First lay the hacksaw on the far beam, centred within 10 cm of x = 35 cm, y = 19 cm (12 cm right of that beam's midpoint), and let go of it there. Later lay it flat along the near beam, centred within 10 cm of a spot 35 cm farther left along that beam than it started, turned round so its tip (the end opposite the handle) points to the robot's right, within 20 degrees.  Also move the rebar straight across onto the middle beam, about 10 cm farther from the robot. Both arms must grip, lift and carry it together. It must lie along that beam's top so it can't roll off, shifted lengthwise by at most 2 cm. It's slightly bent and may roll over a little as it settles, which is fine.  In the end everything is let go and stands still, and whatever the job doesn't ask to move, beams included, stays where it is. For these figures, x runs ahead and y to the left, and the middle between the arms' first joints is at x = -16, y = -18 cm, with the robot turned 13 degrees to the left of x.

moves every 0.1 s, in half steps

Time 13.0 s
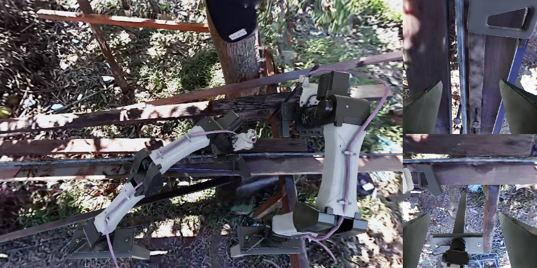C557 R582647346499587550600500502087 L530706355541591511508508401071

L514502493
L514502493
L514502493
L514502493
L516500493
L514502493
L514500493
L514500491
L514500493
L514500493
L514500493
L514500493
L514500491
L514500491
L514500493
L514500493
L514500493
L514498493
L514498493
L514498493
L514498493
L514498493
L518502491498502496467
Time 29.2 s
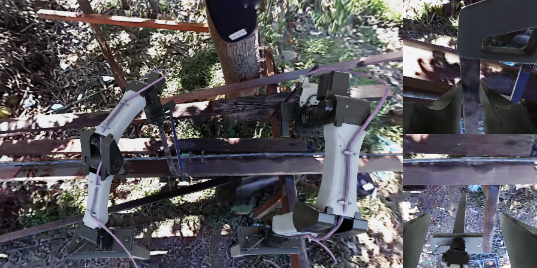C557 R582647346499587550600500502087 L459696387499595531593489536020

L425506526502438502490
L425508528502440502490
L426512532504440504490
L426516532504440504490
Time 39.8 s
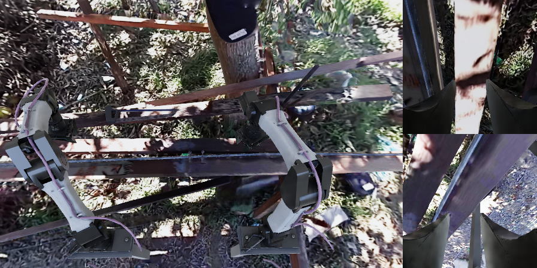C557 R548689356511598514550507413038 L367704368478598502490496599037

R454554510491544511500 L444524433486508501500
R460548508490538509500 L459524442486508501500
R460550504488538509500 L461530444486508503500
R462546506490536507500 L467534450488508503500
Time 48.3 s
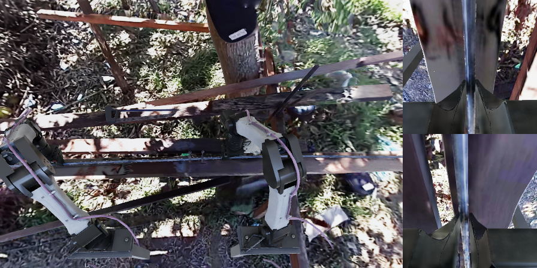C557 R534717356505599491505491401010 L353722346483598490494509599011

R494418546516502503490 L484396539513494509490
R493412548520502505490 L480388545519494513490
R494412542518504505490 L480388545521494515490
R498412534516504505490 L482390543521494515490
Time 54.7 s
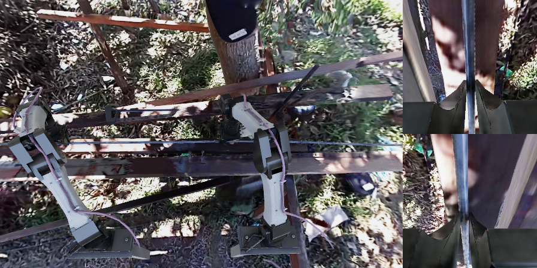C557 R532716377506600497502497400010 L350721372477597497497503600011

R502484504502504506490 L499524490
R502484504502504506490 L499524490
R502484504502504504490 L499524490
R502484504502504504490 L499524490
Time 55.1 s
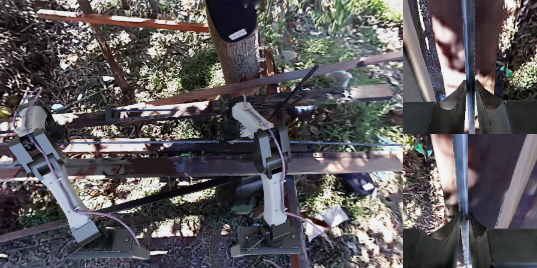C557 R532716377506600497502497400010 L350721372477597497497502600011

R502484504502504504490 L501524490
R502484504502504506490 L501524490
R502484504502504506490 L501524490
R502484504502504504490 L502524492496498496490
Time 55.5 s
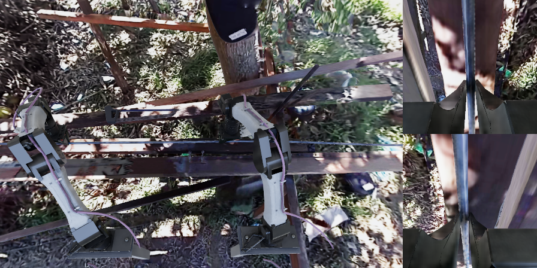C557 R532716377506600497502497400010 L350721372477597498497502600011

R502484504502504504490 L502524492496496496490
R502484504502504504490 L502524492496496496490
R502484504502504506490 L500522492496498496490
R502484504502504506490 L500522492496498496490
R502484504502504506490 L500522492
R502484504502504504490 L502522492496496496490
R502484504502504504490 L502524492496496496490
R502484504502504504490 L500522492496498496490
R502484504502504504490 L500522492
R502484504502504504490 L502522492496498496490
R502484504502504504490 L502522492496496496490
R502486504502502504528 L500522492496496496528
R502486504504502504528 L500522492496498496528
R502486504504502502521 L501524490496498496522
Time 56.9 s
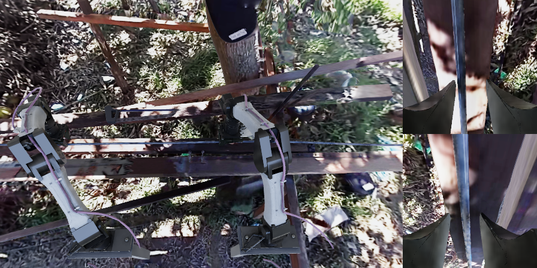C557 R531716377503600496500496400037 L349721374475597500495499600038

R502486502 L507524480492502492500
R502486504 L509524479492504492500
R504486504 L509524481492504492500
R504488504 L509522481492504492500
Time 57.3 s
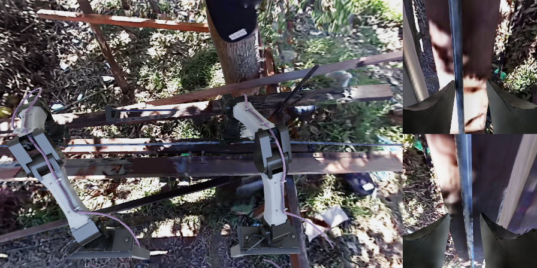C557 R531716377503600496499496400037 L349722373475597499494499600038

R504484504504496498500 L509516483492504492500
R504480504504496498500 L509512483492504492500
R504470506506496498500 L507498486492504494500
R502462508506496498500 L507484488492504494500
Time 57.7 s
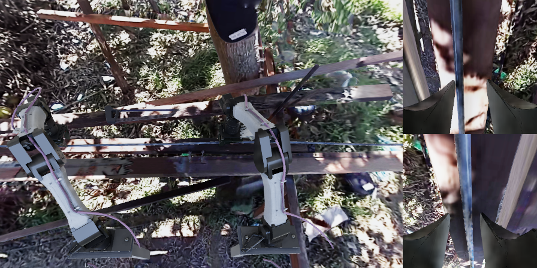C557 R531715376503600495499495400037 L349720373476597499493499600038

R502450508508496498500 L505470490494504494500
R499440514510496499500 L505466490492506494500
R499438514512496499500 L507470490492506492500
R499440516512496499500 L506478492492506494500
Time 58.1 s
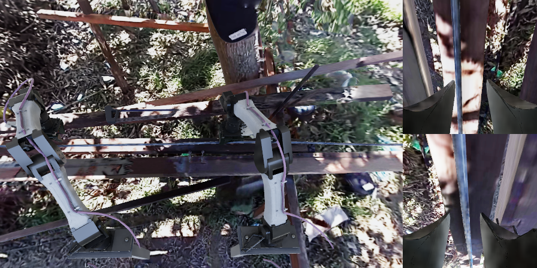C557 R531711376503600494499494400037 L348709374474597501493497600038

R499448514510496499500 L507500488490506493500
R499456514510496499500 L511520483485506491500
R503460510510496499540 L521532487485506489531
R508460504508496498540 L532538492485506489531
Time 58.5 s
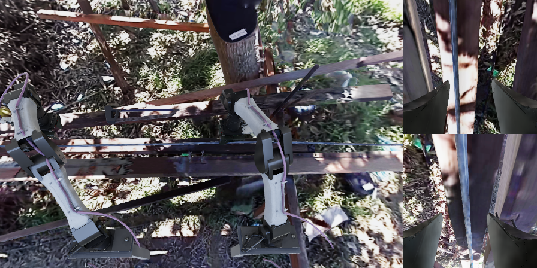C557 R531708376503600495499495400066 L348704375473596503492495600060

R516446495508496498531 L556540503487504487518
R523436489510496497510 L581536512489504487500
R520444497510496499506 L574536506489506487500
R525446489508496498500 L581528510491506488500
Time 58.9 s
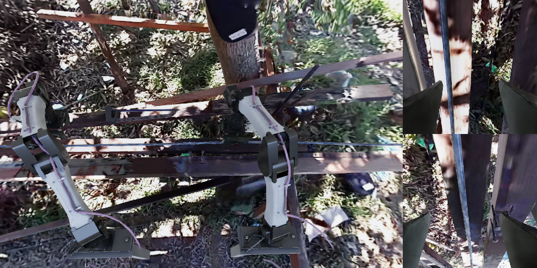C557 R533701374502600497498497400086 L356706379475597504492494600069

R529454478504494496500 L579520510493502490500
R531452476504492496500 L581516512493502490500
R533448472504492496500 L593516517495502490500
R534448470502490494500 L595520517495502490500
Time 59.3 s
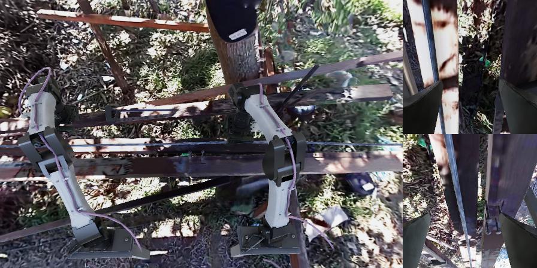C557 R537693370502600497497497400086 L367703384475597508491490599069

R532454470502490494500 L591520513493500490500
R533454472504490494500 L589520513493500490500
R535450472506492496500 L589520513493500490500
R537452472506492494500 L587520511493500490500
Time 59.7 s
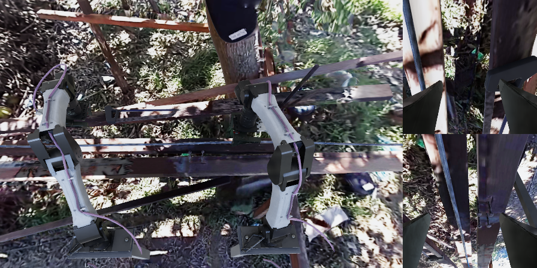C557 R541686366502600498497498400086 L380702390477597512489485598069

R535456474508492496500 L587518513494500492500
R531462474508490496500 L587518515494500492500
R529468474508490496500 L581516516494502494500
R525474479506490494500 L577524520492502494500
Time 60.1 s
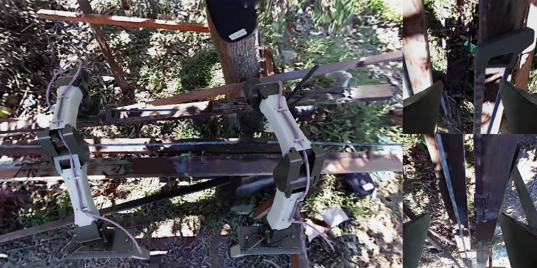C557 R544680363500600502498502400086 L393698396478596516487480597069

R521482483504492494500 L571540518490502495500
R519488487502492494500 L563558519486502495500
R517492489502492494500 L544580504478502495500
R513494489502492494500 L536590500476504497500
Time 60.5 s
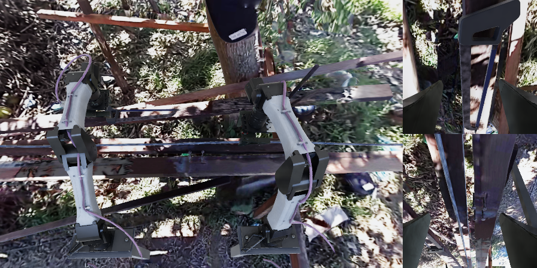C557 R546679362500600503498503400086 L401695402479595521486475596069

R512496491502492494500 L530586498480504499500
R510496493502492494500 L530580498482506499500
R510496493502492494500 L528580497480506499500
R510496493502492494500 L524584491478506499500
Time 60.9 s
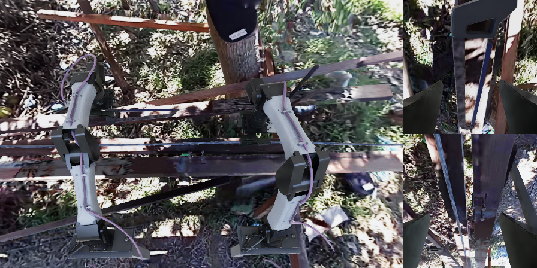C557 R546678362500600503498503400086 L405696404479595524485473595069

R510496493502492494500 L518584491478506501500
R510496493502492494500 L518582491478508501500
R510496493502492494500 L520584491478508501500
R510496495502494494500 L520584493480508501500
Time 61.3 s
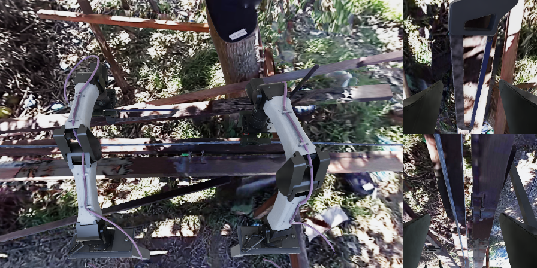C557 R546678361501600504500504400086 L407698406479595524484472595069

R508498498500496494500 L518580491480508501500
R506500498 L511580483476508501500
R504500500 L509582479474508501500
R502500502 L507582480474508501500
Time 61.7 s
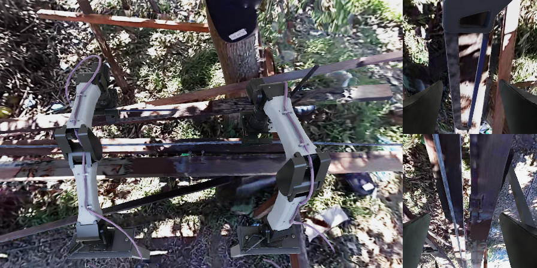C557 R547678361502600504501504400086 L407698407479594526484471594069

L507578478476508501500
L507576478476508501500
L509576477476508501500
L509576475474508501500
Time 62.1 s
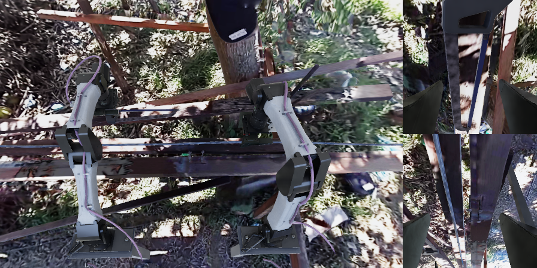C557 R547678361503600503501503400086 L407698408479594526484471594069

L509576475474508501500
L507576476476508501500
L509576477476508501500
R500500504 L509576475474508501500
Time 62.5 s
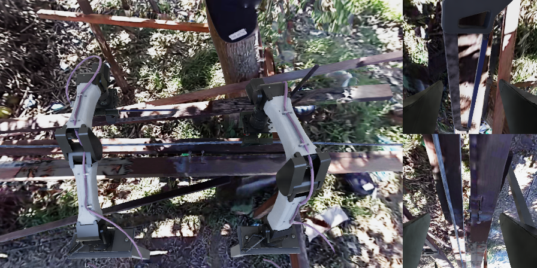C557 R547678361503600503502503400086 L407698408479594526484471594069

R500500504 L509574475474508501500
R500500504 L507574476476508501500
R498500504 L507574478476508501500
R498500504 L509576477476508501500
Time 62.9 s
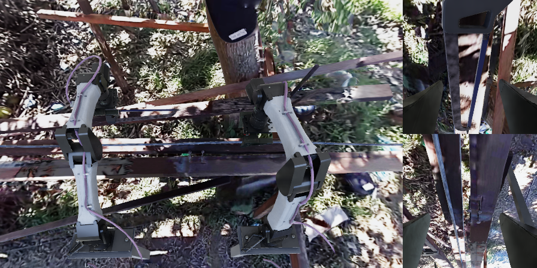C557 R547678361503600503502503400086 L407698408479594526484471594069

R498500504 L509576475476508501500
R498500504 L509576475474508501500
R498500504 L509576474474508501500
L509574475474508501500
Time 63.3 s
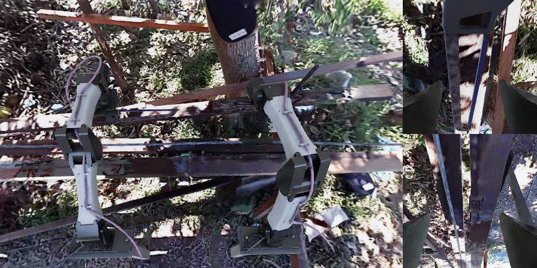C557 R547678361503600504502504400086 L407699407479594526484471594069

L507574478476508501500
L507574478476508501500
L507574478476508501500
L507574478476508501500
L509574477476508501500
L507574478476508501500
